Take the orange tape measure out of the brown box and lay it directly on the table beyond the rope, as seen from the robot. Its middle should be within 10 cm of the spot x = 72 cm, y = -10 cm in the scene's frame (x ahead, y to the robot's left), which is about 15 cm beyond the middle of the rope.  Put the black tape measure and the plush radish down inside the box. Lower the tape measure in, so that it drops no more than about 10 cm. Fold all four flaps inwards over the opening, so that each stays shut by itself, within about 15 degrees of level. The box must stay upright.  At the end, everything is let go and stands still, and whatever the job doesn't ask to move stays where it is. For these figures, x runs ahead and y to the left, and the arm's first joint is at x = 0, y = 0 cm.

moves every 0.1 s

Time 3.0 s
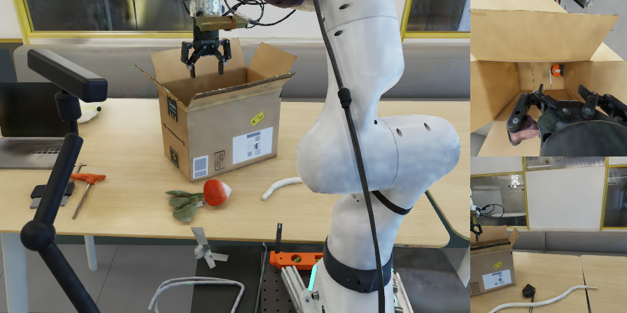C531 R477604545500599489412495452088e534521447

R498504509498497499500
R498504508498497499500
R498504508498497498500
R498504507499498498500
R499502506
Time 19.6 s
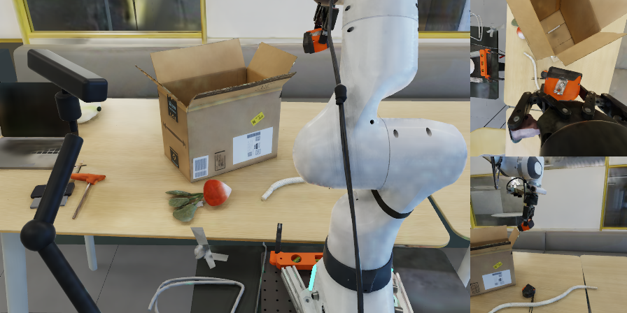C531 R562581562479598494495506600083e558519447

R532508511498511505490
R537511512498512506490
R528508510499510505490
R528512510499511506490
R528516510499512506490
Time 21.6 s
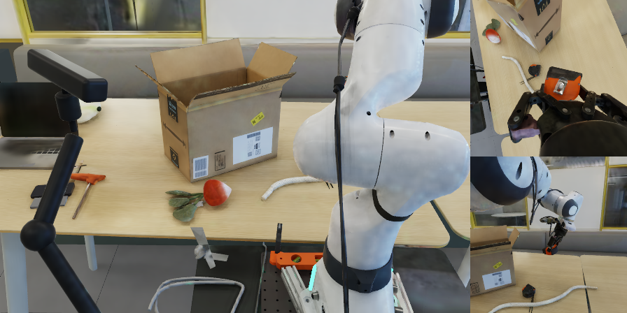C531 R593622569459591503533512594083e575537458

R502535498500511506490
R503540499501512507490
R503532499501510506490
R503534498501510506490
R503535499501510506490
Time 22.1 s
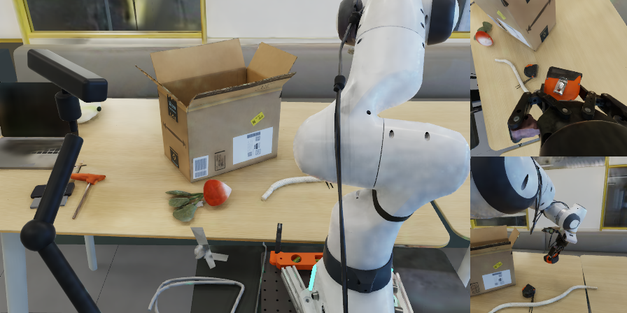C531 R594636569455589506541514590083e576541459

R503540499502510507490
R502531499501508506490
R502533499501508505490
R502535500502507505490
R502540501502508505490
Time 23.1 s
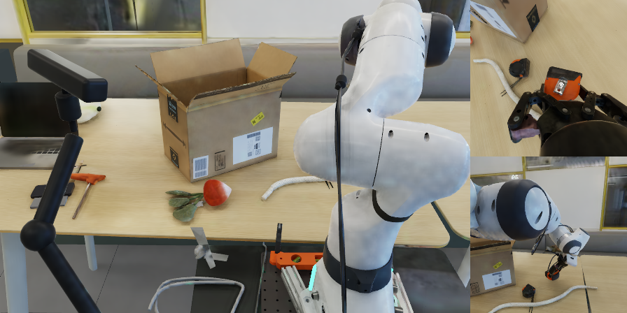C531 R595664567450586511549517585083e580553463

R502527503502503502490
R503521505502503502490
R503517506502503502490
R503514507502503502490
R503512506502503502490
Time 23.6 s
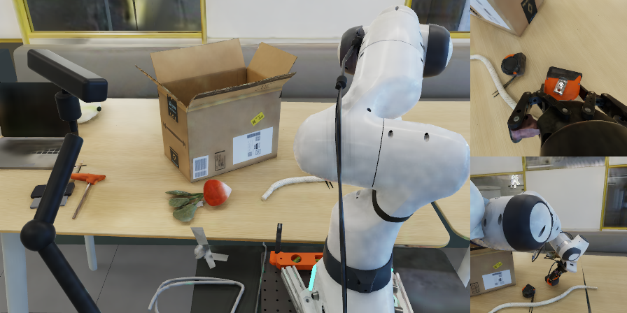C531 R595673567450586511549518585083e581559464

R503509506502503502490
R503508506502503502490
R503508505503503502490
R503508505503503502490
R503508504502503502490
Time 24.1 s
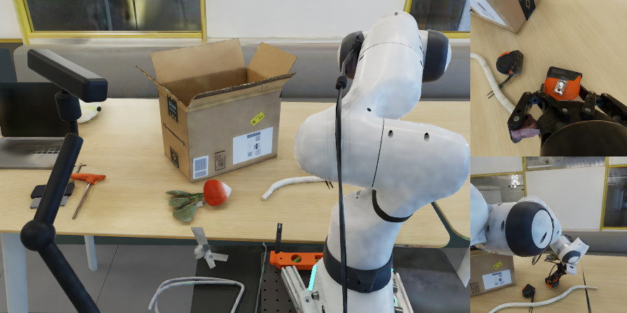C531 R595676567450586511549518585083e581561465

R503506504502503502514
R503503505502503502506
R503503504502503502506
R503503503501502502500
R502505501
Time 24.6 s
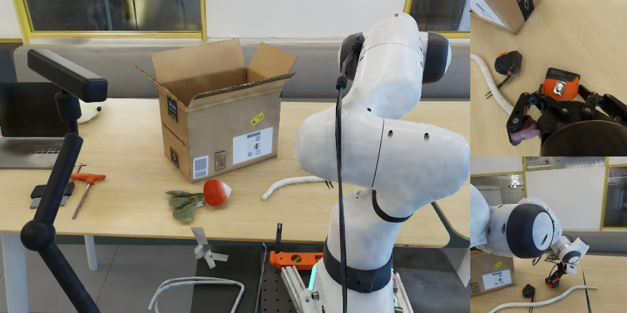C531 R595676569450585513550517585088e581562465

R502506500
R502506499
R501504499
hold
hold
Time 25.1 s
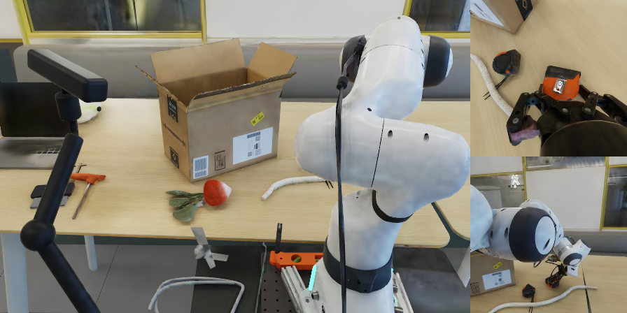C531 R596677568448584514551518584088e582563465

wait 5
R506489498
R512480497
R519468494
R524458490
R514452479500499499500
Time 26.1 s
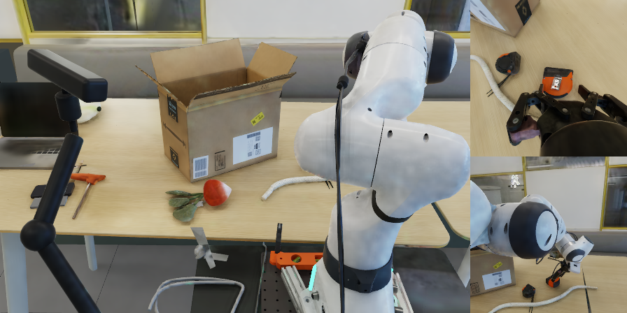C531 R600670570449584516552515584088e583560463

R502450468500498498500
R482461458500497497500
R468470453500497496500
R459479450501498495500
R465487457500499496500
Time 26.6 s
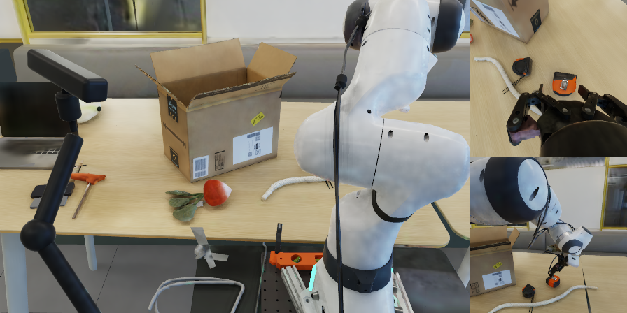C531 R595658563451585517549511586088e579542459

R465492455501499496500
R465494454502499496500
R462496452502499496500
R470495458501499497500
R470497459502499496500
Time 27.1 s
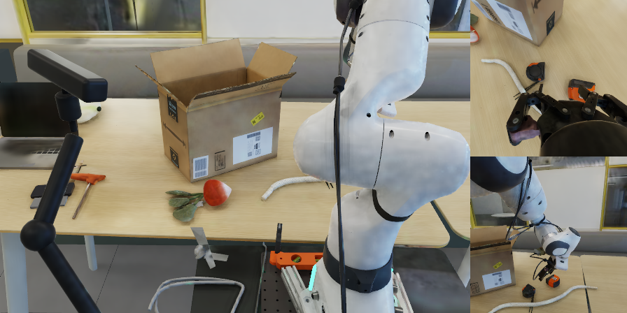C531 R583658554453586519548507588088e573530454

R472499461502499496500
R473502462502499496500
R475502464502499497500
R481500469501499497500
R485499473501499497500
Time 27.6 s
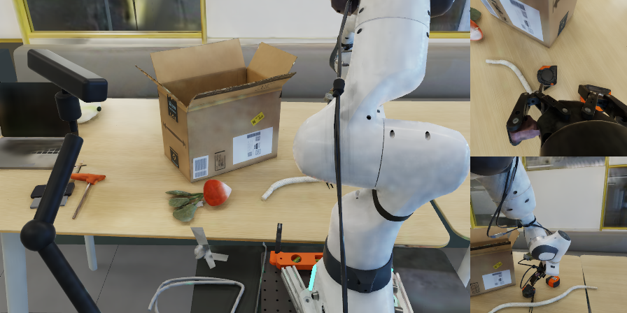C531 R574660546455587521547503588088e569525451

R488498476
R489498479
R490498480501500498500
R491498481
R492498481
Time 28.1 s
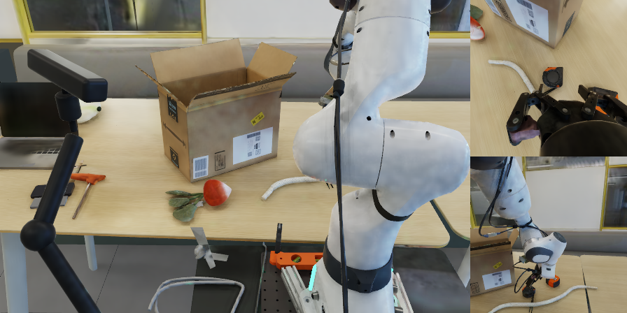C531 R570661543456587521546502589088e567523449

R492497481501499497500
R494497483
R495496485
R497495487
R499495488
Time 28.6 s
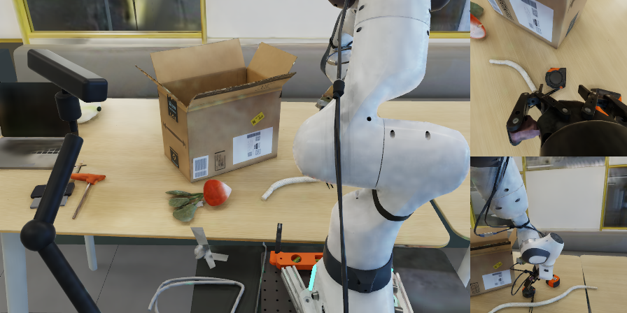C531 R568662541457588522546500589088e567522449

R500495488
R499496490
R499497493
R499498496
hold
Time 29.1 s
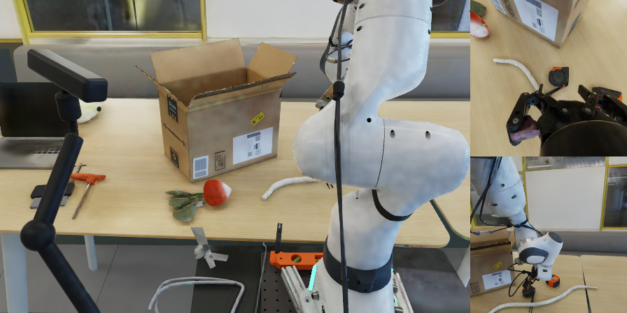C531 R568660538458588522546500589088e566519447

hold
R501502502
R501502502
R501502502
R501502502
R501502502
R501502502
R501502502
R501502502
R501502502
R501502502
R501501502
R501501502
R501500502
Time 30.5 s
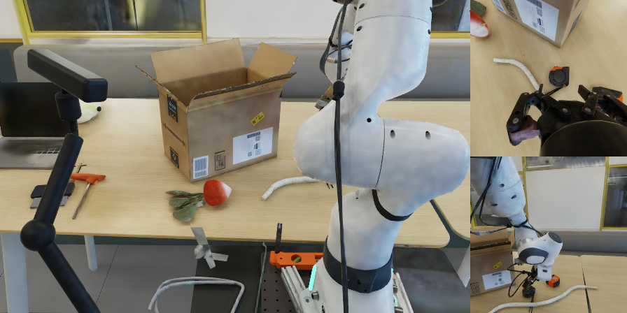C531 R568660538458588522546500589088e566519447

hold
hold
hold
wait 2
R495511503501501502500
R491521506502502504500
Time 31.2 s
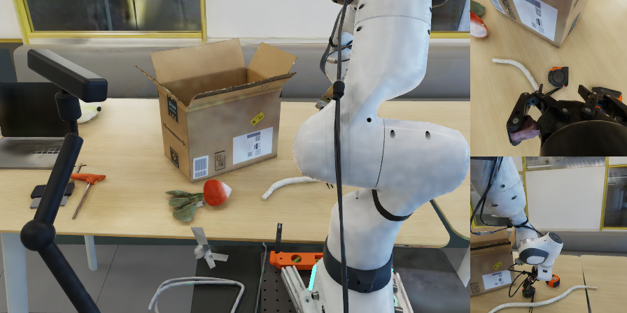C531 R568661538457588523546500589088e566521448

R487531509502502505500
R485537511502502505500
R485536512501501503500
R486532512
R487526513
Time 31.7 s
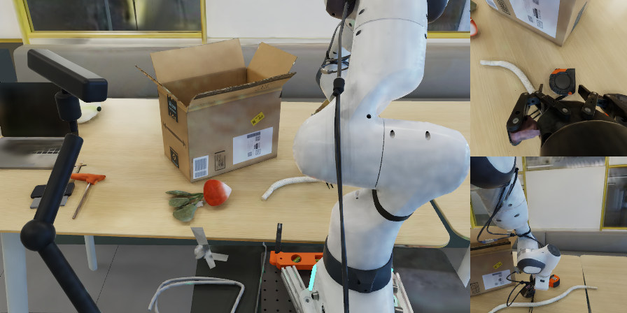C531 R562674541454586524547501588088e567528454

R488521512
R492513510502501501460
R495507507501501501460
R497502505501501501460
R499499504501500500460
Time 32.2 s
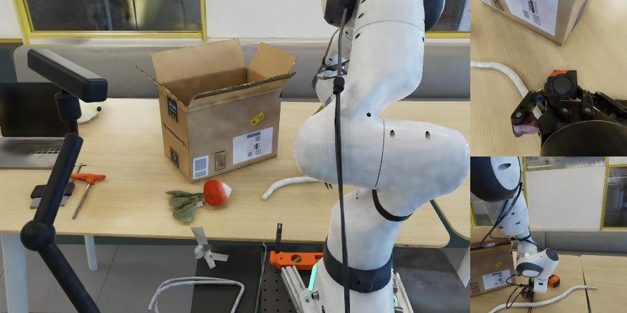C531 R560678543454585524548501588068e568533457

R498499502501500500460
R498499502501500500460
R498499501501500500460
hold
hold
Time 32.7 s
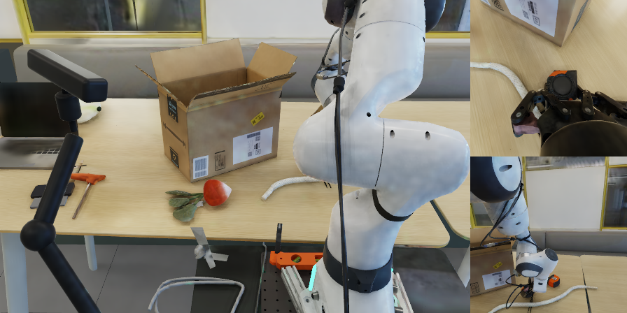C531 R560678543454585525548500588068e568533457

hold
hold
R500498509
R499497518
R498497528
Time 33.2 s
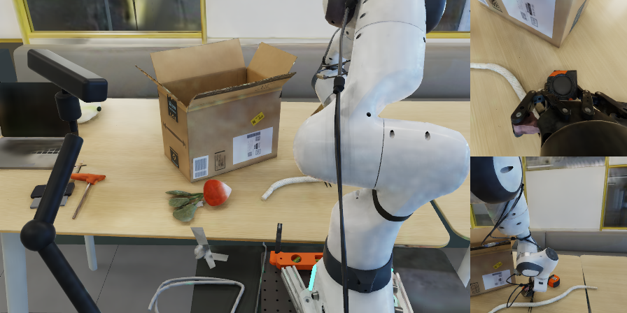C531 R560677546454585527548498588068e568534457

R496498533
R495500535
R495501536497500501490
R500489530496500501490
R504477524496500501490
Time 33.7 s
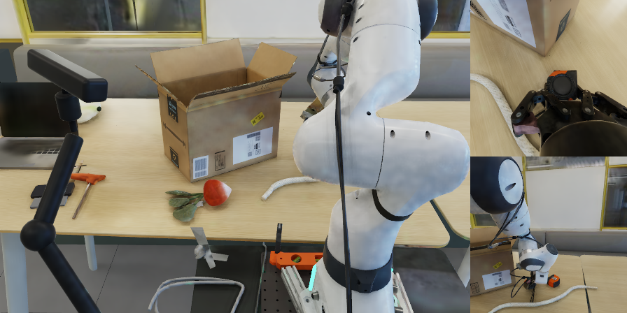C531 R559675558454584528548497588068e567538460

R509461512496500500490
R512449501496499500490
R508457494496499500490
R504469490496499501490
R499484486495500500490
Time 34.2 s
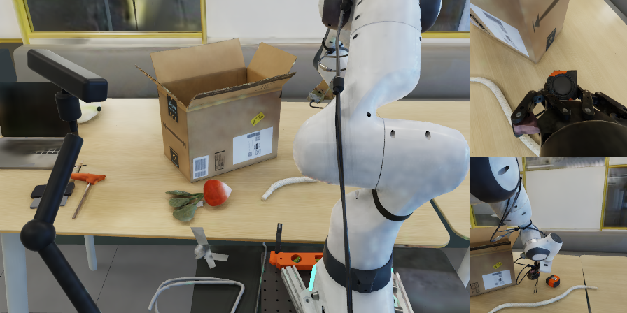C531 R564663564454584529548496587068e567534458

R497494484495499500490
R496497484495499500490
R497496486495499500490
R498494489496500500490
R498494493
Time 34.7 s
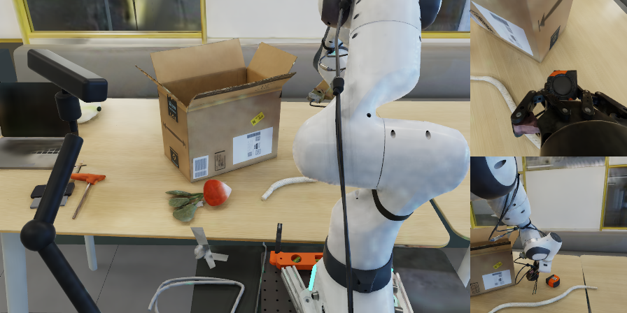C531 R563663560453585526548500588068e566532457

R499495496
R499498498
hold
R501502501
R501502501
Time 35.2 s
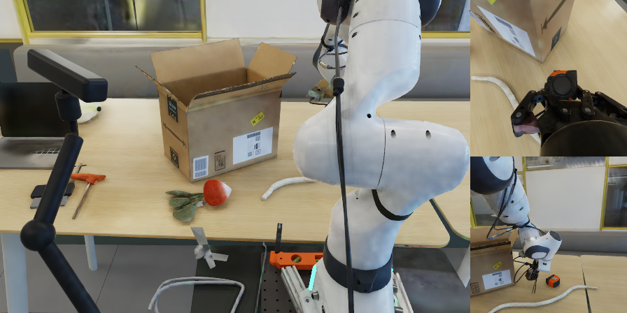C531 R563662559454585525548500588068e565530456

R501502502
R500501502
R500501502
R500501502
R500501502
R500501502
R500501502
R500501502
R500501502
R500501502
R500501502
R500501502
R504489502500498499490
R508477503499496499490
R515456503498493498490
R521438502497491497490
R524425501497490497490
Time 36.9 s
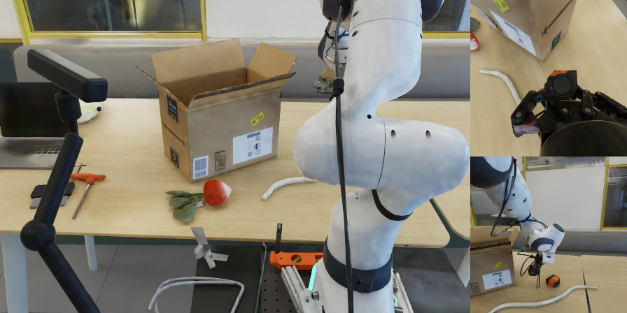C531 R567651560454587519540501592068e566528454

R524419500496490496490
R523420499496490496490
R522422499496490496490
R519424499496489496490
R517425500496488496490
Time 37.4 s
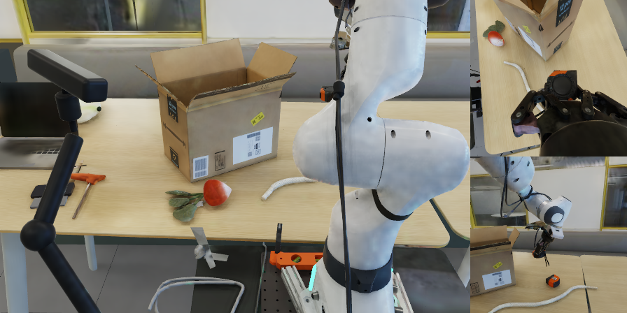C531 R576622560456589509526503597068e567521448

R510424500496486495490
R505424501496485494490
R491426501497483494490
R480428501497482493490
R462437500498481493490
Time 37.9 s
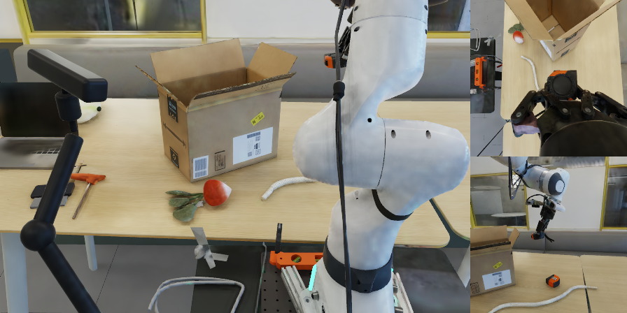C531 R575594559462593495505507600068e566520447

R448446500498480493490
R444462500499482494490
R447474499500484495490
R452482499500487495490
R467489499500491497490
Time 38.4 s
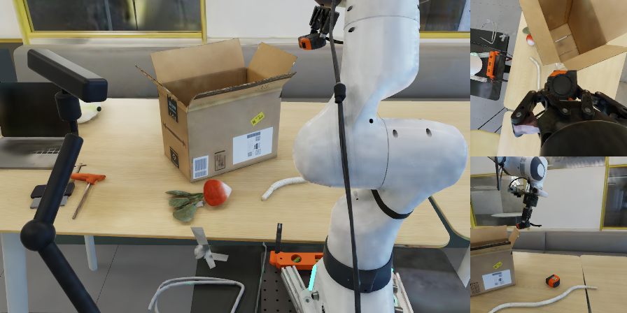C531 R556581558472595486484509598068e559520448

R467492498501490498490
R464493498502489499490
R457494496502487499490
R464494496502488499490
R462497496503486499490
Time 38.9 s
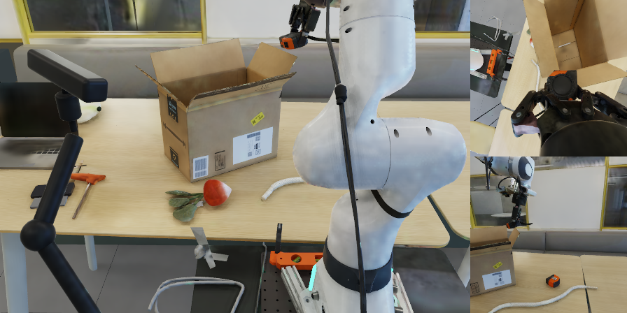C531 R542581557476596484472509596068e554520448

R461499495504484500490
R457502495504482501490
R467502496504486501490
R466507496504486501490
R464512497505484502490
